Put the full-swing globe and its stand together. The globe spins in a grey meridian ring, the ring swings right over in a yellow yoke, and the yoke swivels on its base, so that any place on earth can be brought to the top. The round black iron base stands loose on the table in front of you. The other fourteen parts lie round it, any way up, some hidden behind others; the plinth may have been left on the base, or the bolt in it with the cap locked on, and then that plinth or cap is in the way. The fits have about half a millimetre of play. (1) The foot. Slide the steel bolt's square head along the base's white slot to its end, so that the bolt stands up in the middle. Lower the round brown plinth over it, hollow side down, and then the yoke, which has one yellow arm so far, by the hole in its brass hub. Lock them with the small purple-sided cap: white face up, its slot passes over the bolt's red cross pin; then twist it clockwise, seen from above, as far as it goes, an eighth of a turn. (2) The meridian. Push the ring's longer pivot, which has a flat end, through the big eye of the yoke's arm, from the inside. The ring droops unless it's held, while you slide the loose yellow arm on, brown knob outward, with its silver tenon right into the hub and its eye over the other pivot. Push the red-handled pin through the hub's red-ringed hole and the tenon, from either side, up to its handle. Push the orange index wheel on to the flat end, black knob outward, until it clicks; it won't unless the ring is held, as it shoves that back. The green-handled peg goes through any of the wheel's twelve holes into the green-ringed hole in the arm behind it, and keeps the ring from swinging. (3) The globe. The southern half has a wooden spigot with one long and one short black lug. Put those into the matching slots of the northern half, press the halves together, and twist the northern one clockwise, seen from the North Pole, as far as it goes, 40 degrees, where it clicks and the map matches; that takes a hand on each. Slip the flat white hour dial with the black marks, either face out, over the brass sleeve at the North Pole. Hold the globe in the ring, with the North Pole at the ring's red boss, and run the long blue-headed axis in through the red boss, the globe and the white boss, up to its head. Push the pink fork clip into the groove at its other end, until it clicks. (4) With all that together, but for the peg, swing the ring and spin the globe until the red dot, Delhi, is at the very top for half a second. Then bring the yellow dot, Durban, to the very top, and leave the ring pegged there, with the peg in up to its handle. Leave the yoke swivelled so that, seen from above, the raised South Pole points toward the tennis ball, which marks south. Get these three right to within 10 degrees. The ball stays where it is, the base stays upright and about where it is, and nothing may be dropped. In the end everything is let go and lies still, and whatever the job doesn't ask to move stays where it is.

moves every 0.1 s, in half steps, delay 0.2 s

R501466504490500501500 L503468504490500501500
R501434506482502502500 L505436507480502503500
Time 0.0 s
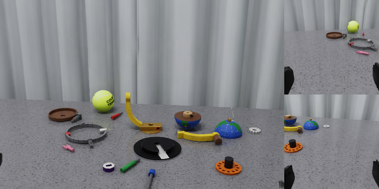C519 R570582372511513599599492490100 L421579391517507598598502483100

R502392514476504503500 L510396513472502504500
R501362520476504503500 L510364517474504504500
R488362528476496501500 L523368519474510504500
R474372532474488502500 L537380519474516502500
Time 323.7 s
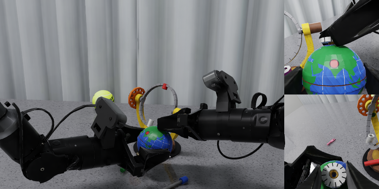C519 R510572411417521552555544571029 L506582409588513547545515412073

R502494500
R502496500
hold
hold
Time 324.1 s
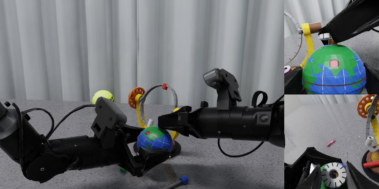C519 R510571411417521552556543571029 L506582409588513547545515412073

hold
R500502500
R502502502498500498490
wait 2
R500504502
R498506502
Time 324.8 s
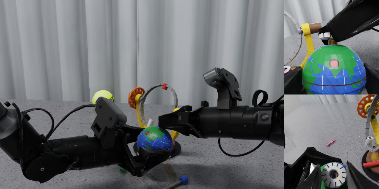C519 R510571411417521552555543571029 L506582409588513547545515412073

R498508500
R496510501
R496510501
R498510500
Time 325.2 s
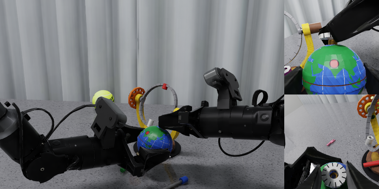C519 R510571411417522552555543571029 L506582409588513547545515412073

R498512500
R498512500
R500510500
R500508500
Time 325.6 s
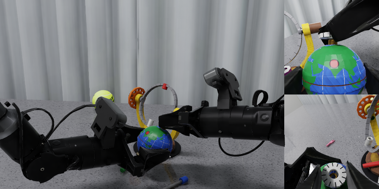C519 R510571411417521552556542572029 L506582409588513547545515412073

R500508500
R500506500
hold
hold
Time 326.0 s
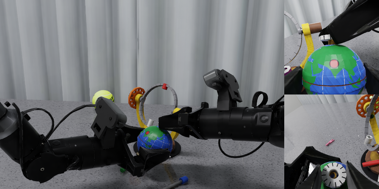C519 R510572411418521552556543571029 L506582409588513547545515412073

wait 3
R500500500
R502496502
R504494501
R504492501
R502492500
R502492502
R502492502
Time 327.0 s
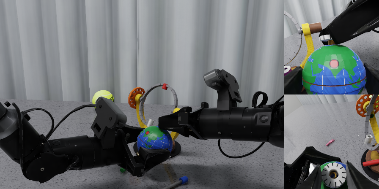C519 R510572411417522552556544570029 L506582409588513547545515412073

R502492502
R502492502
R502492502
R502492502
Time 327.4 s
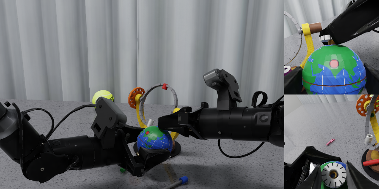C519 R510572411417522552556544571029 L506582409588513547545515412073

R502492502
R502494502
R500494500
R500494500
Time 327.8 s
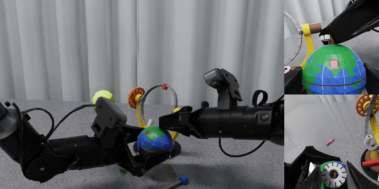C519 R510572411417522552556543571029 L506582409588513547545515412073

R500496498
R500496498
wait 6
R498500500502500502490
R496500503
R496500503
R496502501
R494506499500500502490
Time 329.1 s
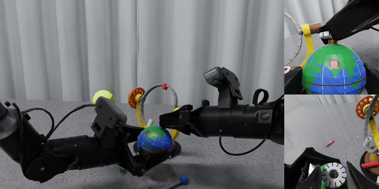C519 R511571412418522552556542571029 L506582409588513547545515412073

R494508499
R492510497
R492514497
R492514497
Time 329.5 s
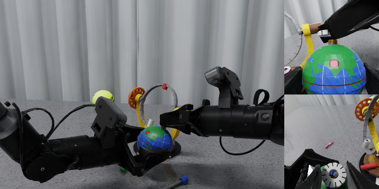C519 R511571412418521553557541571029 L506582409588513547545515412073

R494512499
R494512499
R494512499
R496510499
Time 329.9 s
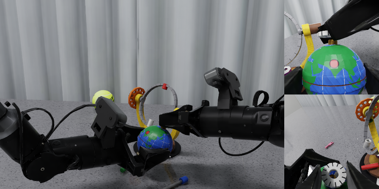C519 R510571412418520554557541571029 L506582409588513547545515412073

R498508498
R500504500
R498504498
hold
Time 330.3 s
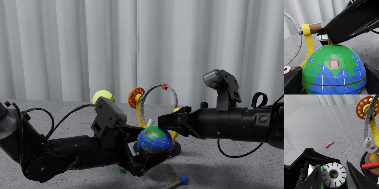C519 R510572412418520553556542571029 L506582409588513547545515412073

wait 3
R500500498
R502496500
R504494499
R506490501
R504490499
R502492500
R502490500
R502490500
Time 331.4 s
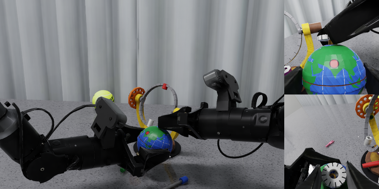C519 R510572412418521553556544570029 L506582409588513547545515412073

R502490500
R502492500
R502492500
R502492502
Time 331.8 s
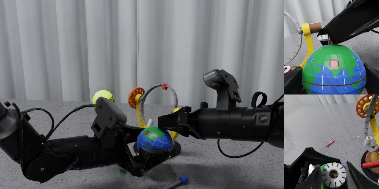C519 R510572412417521552556543571029 L506582409588513547545515412073

R502492502
R502492502
R502494502
R502494502
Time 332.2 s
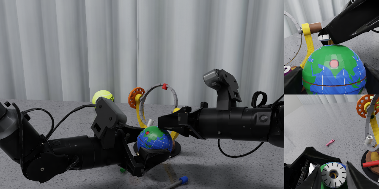C519 R510572411417521552556543571029 L506582409588513547545515412073

R500496502
R500496502
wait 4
R502502500
R506504497
R504504497
R503504495
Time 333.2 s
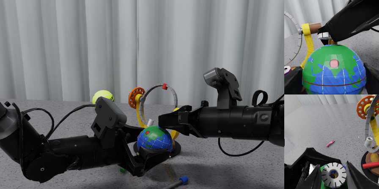C519 R510571411417521552556542571029 L506582409588513547545515412073

R499508496
R499512496
R497514496
R495516495
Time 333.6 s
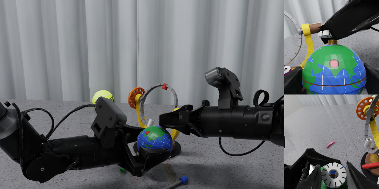C519 R511571411417520553556542571029 L506582409588513547545515412073

R495516495
R495514495
R497514496
R497514496
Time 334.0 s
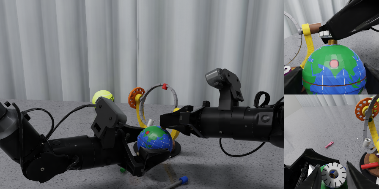C519 R511571412418520554556542571029 L506582409588513547545515412073

R495514495
R495512497
R498508498
R500506500
R500506500
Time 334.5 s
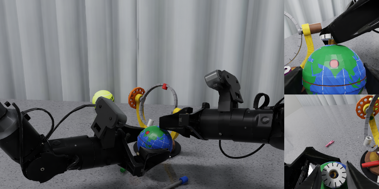C519 R511572411418520553556542571029 L506582409588513547545515412073

R500504500
R500504500
R500504500
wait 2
R502500500
R504496499
R504494501
R504492499
R504492499
R502492500
R502492500
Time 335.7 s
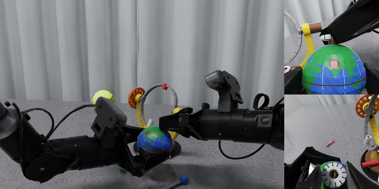C519 R511572411418520553556544571029 L506582409588513547545515412073

R502492500
R502492502
R502492502
R502494500
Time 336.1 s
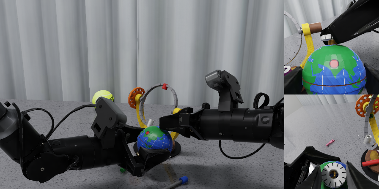C519 R511572411417521552556543571029 L506582409588513547545515412073

R502494500
R500494502
R500496502
hold
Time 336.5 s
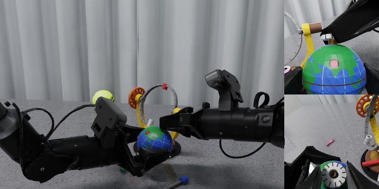C519 R511572411417521552556543571029 L506582409588513547545515412073

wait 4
R501498504498500500490
R501500506
R501502506
R500506502
R500510500
R498512500
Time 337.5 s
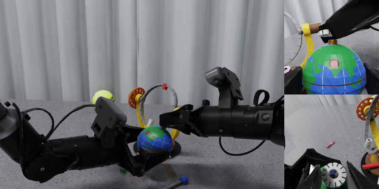C519 R511571411417520552556542571029 L506582409588513547545515412073

R496514501
R496516501
R496516501
R498516500
R498516500
R498516498
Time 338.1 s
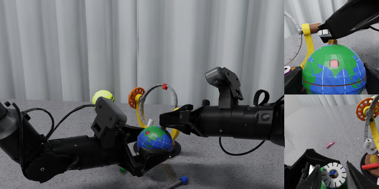C519 R511571412417520553556542572029 L506582409588513547545515412073

R498516498
R498514498
R498508500
R500504500
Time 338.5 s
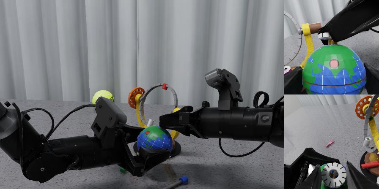C519 R511572412417520552556543571029 L506582409588513547545515412073

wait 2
R500500500
R502498500
R504494501
R506492501
R504492499
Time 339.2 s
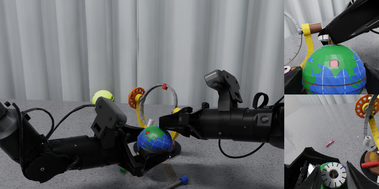C519 R511572412417521552556543571029 L506582409588513547545515412073

R502492500
R502492500
R502492500
R502492500
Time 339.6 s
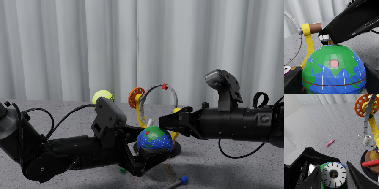C519 R511572412417521552556545570029 L506582409588513547545515412073

R502494500
R502494500
R502494502
R502494502
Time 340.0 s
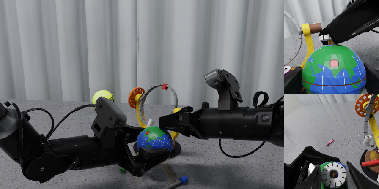C519 R511572412417522552555544571029 L506582409588513547545515412073

R500494502
R500496500
hold
hold
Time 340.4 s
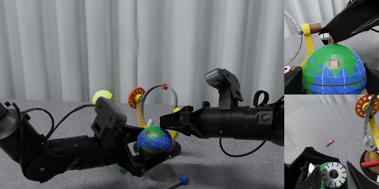C519 R511572412417521552556543571029 L506582409588513547545515412073

hold
R498500498500500498490
R495500495
R495500497
R495502497
R494506497
R493508495
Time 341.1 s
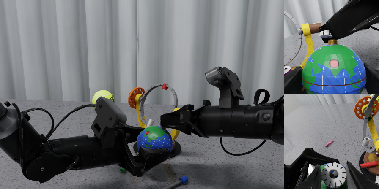C519 R511571412418522553557542571029 L506582409588513547545515412073

R491510495
R494512497
R495510497
R495510497
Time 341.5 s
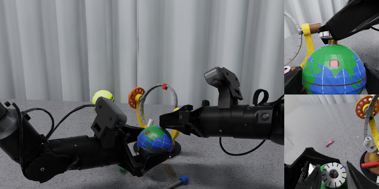C519 R511571411418522552556542571029 L506582409588513547545515412073

R495512497
R495510497
R498510498
R498508498
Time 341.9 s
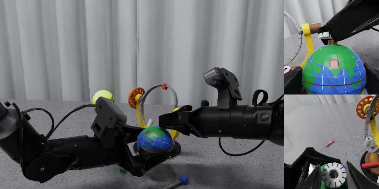C519 R510571411418522552556542571029 L506582409588513547545515412073

R498506500
R498506500
R500504500
R500504500
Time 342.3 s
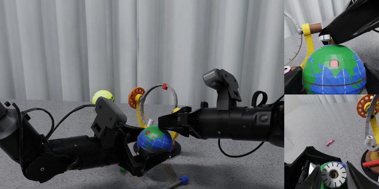C519 R510572411418522552556542571029 L506582409588513547545515412073

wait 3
R502500502
R504496501
R504494501
R504492501
R504490501
R504490501
R504492501
R504492501
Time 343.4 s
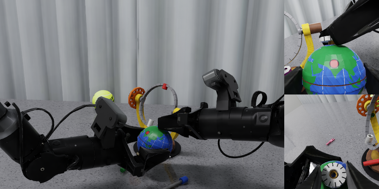C519 R510572411417522552556544570029 L506582409588513547545515412073

R504490501
R504492501
R502492500
R500494498
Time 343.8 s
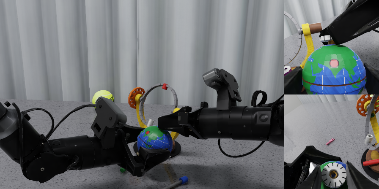C519 R510572411417523552556543571029 L506582409588513547545515412073

R498494498
R498494498
R498494498
R498496498
R498498498
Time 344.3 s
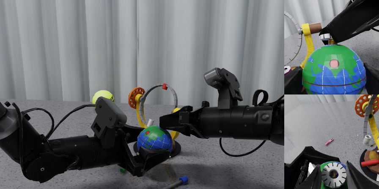C519 R511572411418523552556543570029 L506582409588513547545515412073

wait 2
R496498501502502502490
R494500503505504503490
R496500503505504503490
R500504502
R500508500
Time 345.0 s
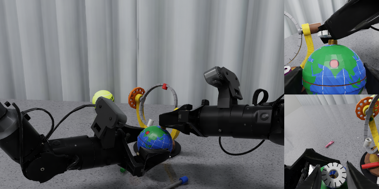C519 R510571412418521553557542571029 L506582409588513547545515412073

R498512498
R496514499
R496514499
R498514500
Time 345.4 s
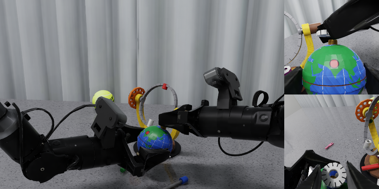C519 R510571412418519554557541571029 L506582409588513547545515412073

R500514500
R500512502
R500512502
R500512502
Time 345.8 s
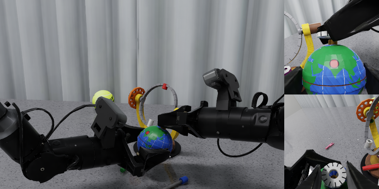C519 R510571412418519554557541571029 L506582409588513547545515412073

R500512502
R500512500
R500510500
R498506500
hold
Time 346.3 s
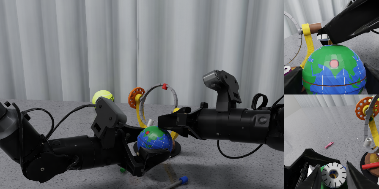C519 R510572412418519555557542571029 L506582409588513547545515412073

hold
hold
hold
R502498500
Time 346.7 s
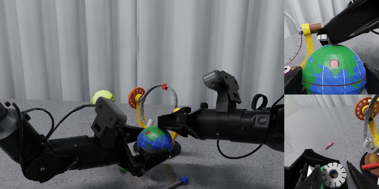C519 R510572412419519555557542570029 L506582409588513547545515412073

R504494499
R504496497499500494490
R503498494501500490490
R503498494503500490490
R503496495503500492490
R501496496503500494490
R502496498
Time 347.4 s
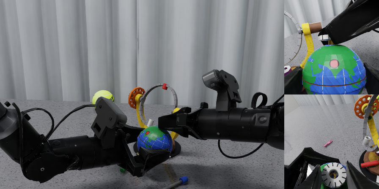C519 R510572411419522555558541570029 L506582409588513547545515412073

R502496498
R502496498
R502496498
hold
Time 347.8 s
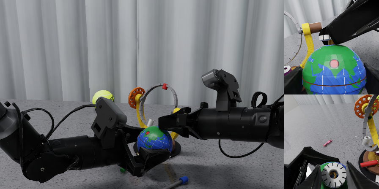C519 R510572411419522555559540570029 L506582409588513547545515412073

R502496502
R502496502
R502496502
hold
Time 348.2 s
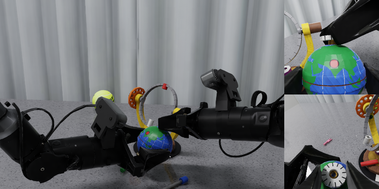C519 R510572411419523554559539571029 L506582409588513547545515412073

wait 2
R500500502
R498502500
R498504500
R498506500
R496508501
R496510501
R498508500
R500508500
R500508500
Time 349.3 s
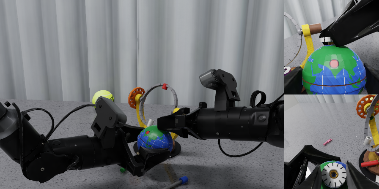C519 R510572411419523555559537571029 L506582409588512546545515412073

R500508500
R500508500
R500506500
R498506500
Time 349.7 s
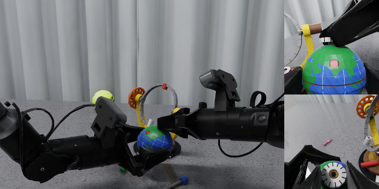C519 R510572411420523555559538571029 L506582409588512546545515412073

R498506500
hold
hold
hold
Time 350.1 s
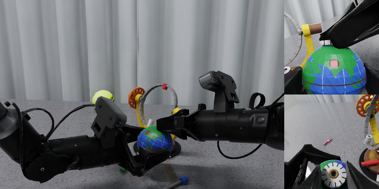C519 R509573411420523555559538571029 L506582409588512546545515412073

hold
R500500500500498502514
R500500498500498502512
R500498498500500500509
R502494500
R500494500
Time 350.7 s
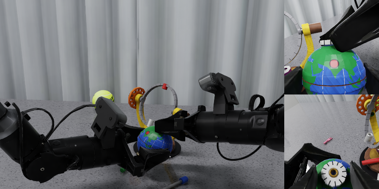C519 R509574410419523554559539571040 L506582409588513547545515412073

R500494500
R517490490
R533486479
R541486472
R536486469
R527486492511504492489 L489500506486500500490
